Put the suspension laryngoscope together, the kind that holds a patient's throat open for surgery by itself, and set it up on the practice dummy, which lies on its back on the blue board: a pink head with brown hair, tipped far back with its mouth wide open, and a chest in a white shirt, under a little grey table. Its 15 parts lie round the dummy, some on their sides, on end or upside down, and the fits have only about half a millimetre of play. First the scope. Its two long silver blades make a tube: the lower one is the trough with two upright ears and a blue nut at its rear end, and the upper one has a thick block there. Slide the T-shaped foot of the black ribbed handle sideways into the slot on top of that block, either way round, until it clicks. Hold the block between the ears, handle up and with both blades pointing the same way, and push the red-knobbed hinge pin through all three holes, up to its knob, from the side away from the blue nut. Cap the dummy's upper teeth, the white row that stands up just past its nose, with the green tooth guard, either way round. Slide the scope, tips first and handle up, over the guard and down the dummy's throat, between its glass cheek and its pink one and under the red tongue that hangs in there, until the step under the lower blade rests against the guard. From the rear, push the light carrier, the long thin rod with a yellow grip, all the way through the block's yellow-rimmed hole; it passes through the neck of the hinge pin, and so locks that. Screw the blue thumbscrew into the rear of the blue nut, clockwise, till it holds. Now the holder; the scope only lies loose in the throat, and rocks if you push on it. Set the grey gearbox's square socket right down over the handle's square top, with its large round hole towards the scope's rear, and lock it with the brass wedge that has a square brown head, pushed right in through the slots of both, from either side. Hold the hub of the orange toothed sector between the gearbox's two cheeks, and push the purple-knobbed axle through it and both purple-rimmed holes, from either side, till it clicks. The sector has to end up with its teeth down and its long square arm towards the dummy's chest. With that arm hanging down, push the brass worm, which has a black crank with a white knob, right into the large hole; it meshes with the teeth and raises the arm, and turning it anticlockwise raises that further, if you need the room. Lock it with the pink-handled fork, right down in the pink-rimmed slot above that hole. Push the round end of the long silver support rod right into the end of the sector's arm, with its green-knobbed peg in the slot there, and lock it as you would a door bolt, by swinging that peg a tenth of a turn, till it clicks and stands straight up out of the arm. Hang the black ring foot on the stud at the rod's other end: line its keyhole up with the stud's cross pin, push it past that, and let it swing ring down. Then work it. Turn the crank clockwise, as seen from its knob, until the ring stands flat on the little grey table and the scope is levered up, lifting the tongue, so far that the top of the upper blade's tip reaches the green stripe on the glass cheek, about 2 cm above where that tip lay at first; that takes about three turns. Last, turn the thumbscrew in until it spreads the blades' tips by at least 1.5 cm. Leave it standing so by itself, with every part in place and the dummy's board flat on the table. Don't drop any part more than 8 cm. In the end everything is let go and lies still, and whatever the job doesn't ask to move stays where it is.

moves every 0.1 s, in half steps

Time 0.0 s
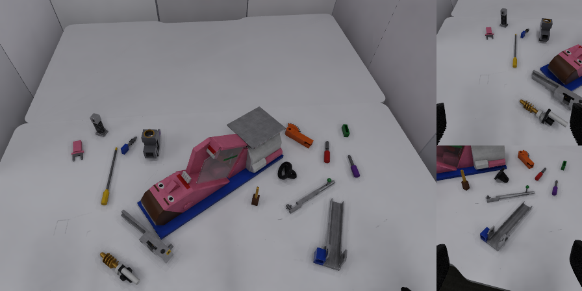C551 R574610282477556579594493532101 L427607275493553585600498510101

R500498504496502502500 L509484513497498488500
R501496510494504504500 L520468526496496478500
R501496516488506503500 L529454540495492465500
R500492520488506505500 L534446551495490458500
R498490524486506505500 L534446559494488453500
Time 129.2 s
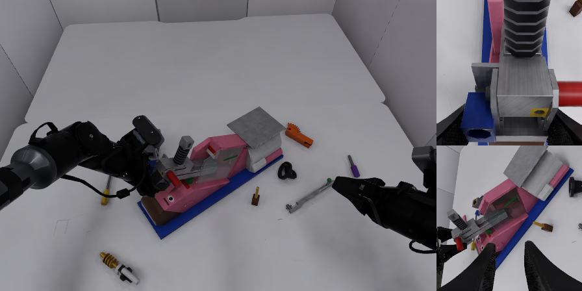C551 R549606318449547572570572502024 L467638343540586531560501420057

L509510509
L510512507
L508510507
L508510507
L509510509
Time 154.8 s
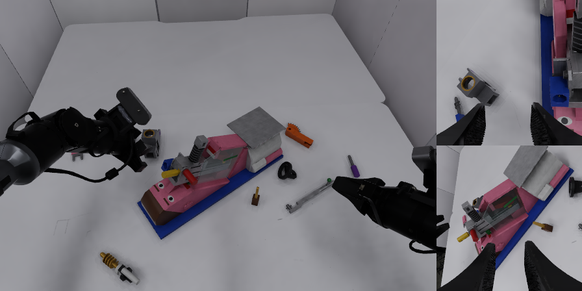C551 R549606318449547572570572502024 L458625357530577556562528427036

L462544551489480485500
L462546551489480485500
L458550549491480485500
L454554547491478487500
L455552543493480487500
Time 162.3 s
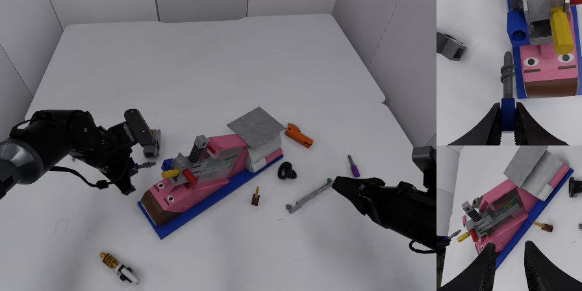C551 R549606318449547572570572502024 L454631343516593534550522416009

L514508501
L514510501498502504491
L514510503500502504491
L510508505
L506506506
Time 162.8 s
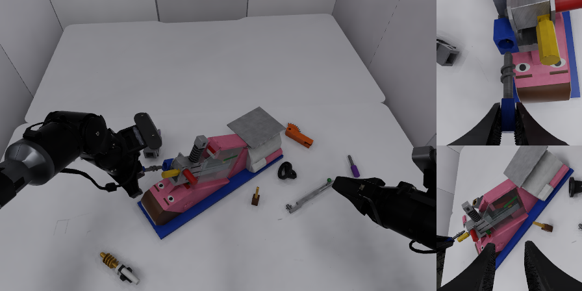C551 R549606318449547572570572502024 L457632342514593532547522415009

L502504506
L500502506
L500502506
L500502506
L500502506
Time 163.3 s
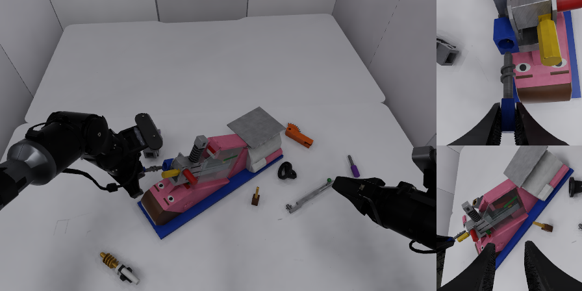C551 R549606318449547572570572502024 L457633342514594532548522415009

L500500504
L500498504
L500496502
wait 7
L506502504
L510504507
L508504507
L510508507
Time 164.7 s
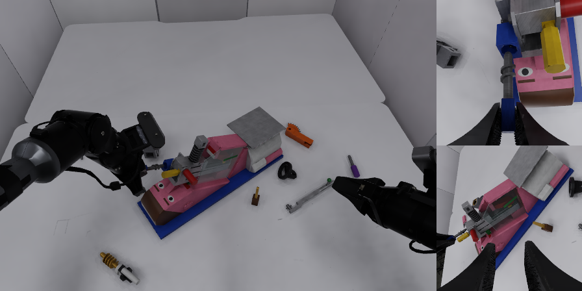C551 R549606318449547572570572502024 L458633343514593533548523415010

L512508507498500502491
L510508507
L506506502
L500504498
L500504498
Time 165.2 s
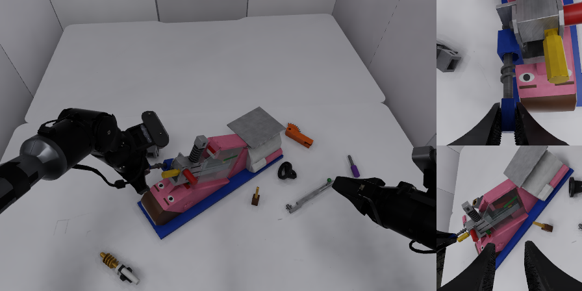C551 R549606318449547572570572502024 L459634345513594533548523415010

L500504498
L500504498
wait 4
L504502500
L508506505
L508506505
L510506507
L512506507
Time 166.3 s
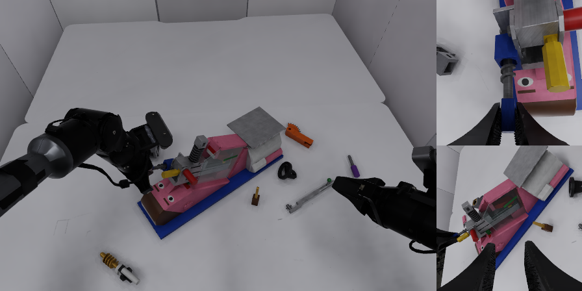C551 R549606318449547572570572502024 L461635345513594532548522415010

L508504507
L510506507
L509506509
L509504509
L506504504
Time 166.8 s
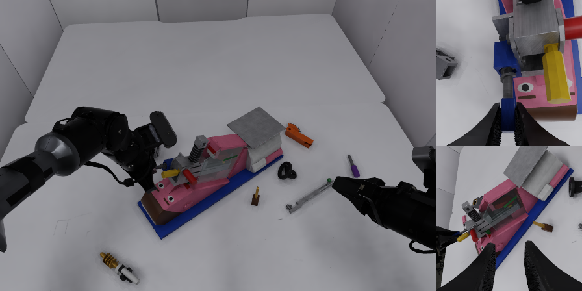C551 R549606318449547572570572502024 L462636346512594531548522415010

L506504504
L504504506
L504504506
L504504504
L504502504
L504502504
L500500500
hold
L500500500
L498498498
L496498496
L496496496
L496496496
L496496496
L496496496
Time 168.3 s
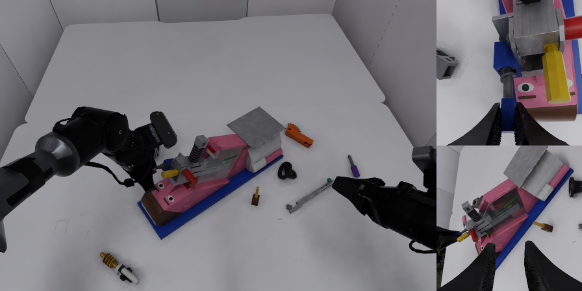C551 R549606318449547572570572502024 L462636346512594532548523415010

L496496496500500500524
L496496496498500500524
L496496496498500500517
L496498496
L498498496
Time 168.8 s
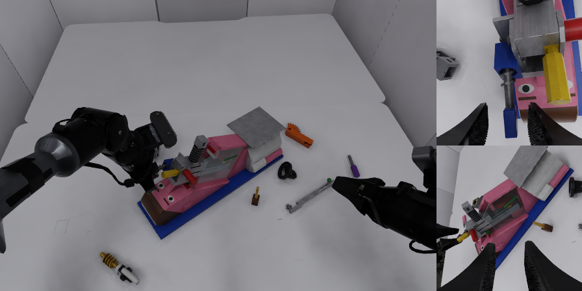C551 R549606318449547572570572502024 L462636346513594532548523415032

L498498496
L498498496
hold
hold
hold
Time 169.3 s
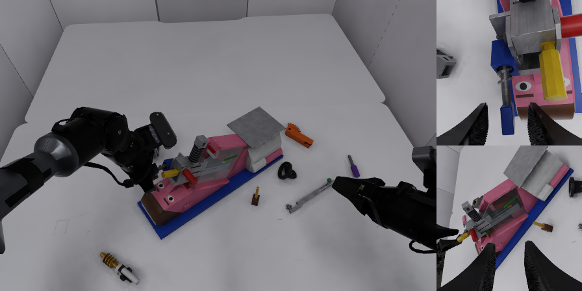C551 R549606318449547572570572502024 L462636345512594531548522415032

hold
hold
L490468493502496500500
L479438482502494500500
L464446503510482501500
L452468526516470501500
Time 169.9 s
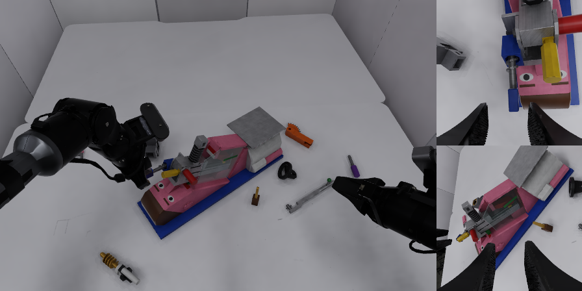C551 R549606318449547572570572502024 L459628345512593534552524418032

L444490546520462500500
L442498556526460498500
L442502556528460496500
L444504554529462494500
L446500554531464492530
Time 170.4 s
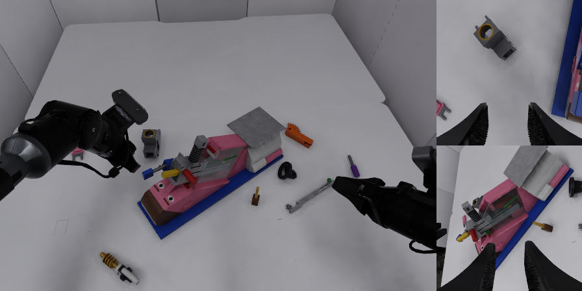C551 R549606318449547572570572502024 L447626355502586551573534441039

L448500554531466490530
L452500552533468487516
L456502551533470485500
L460506547532474480500
L467506544530478476500
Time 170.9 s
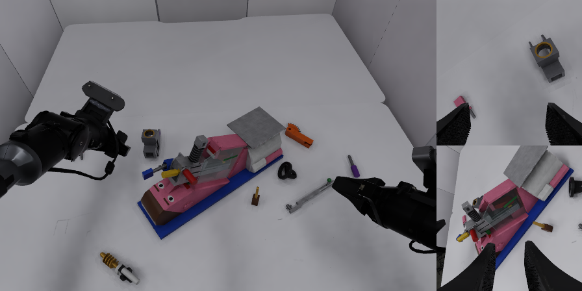C551 R549606318449547572570572502024 L437625365496572569587536467061

L473506538530482472500
L479508535531484468500
L490510527527488464500
L496514522523494462500
L505516512519498457500
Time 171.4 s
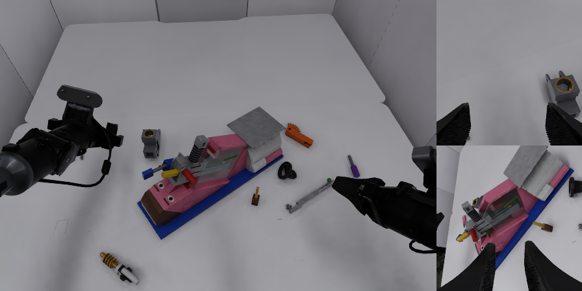C551 R549606318449547572570572502024 L432624371501557582597520485061

L512518507516502455500
L522522498510508453500
L529524490506510452500
L531526482502510450500
L534528479498512450500
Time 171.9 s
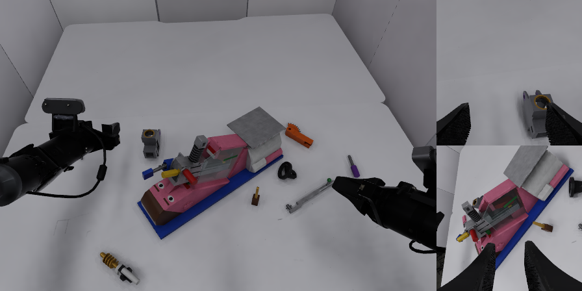C551 R549606318449547572570572502024 L434626371519547586598490484061

L536530473494512451500
L539530467492514451500
L541530461488516453500
L541528459486514453500
L542528455484516453500
